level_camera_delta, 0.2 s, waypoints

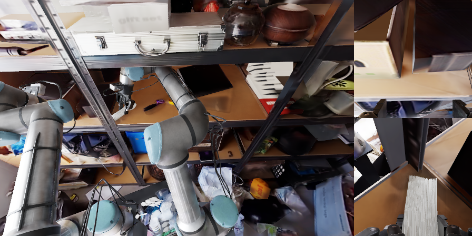R -327 623 625, -28 90 -34, -77 0 64, 46. L -547 518 490, 1 88 48, 100 -2 1, 88. Camera 637, -2 74 67, 100 2 0

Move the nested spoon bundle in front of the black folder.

R503487498507500507460
